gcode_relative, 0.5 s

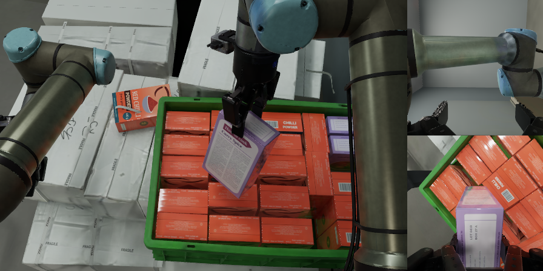R 497 -34 441, -33 -5 -94, 82 -51 -26, 54. L 306 399 342, -98 -20 0, 0 0 -100, 88. Camera 113 -30 1061, 48 10 -87, 21 -98 0

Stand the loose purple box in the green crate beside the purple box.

T1 G91 G1 X9.1 Y-12.6 Z11.0 A-2.0 B-3.2 C-1.2 S13.6
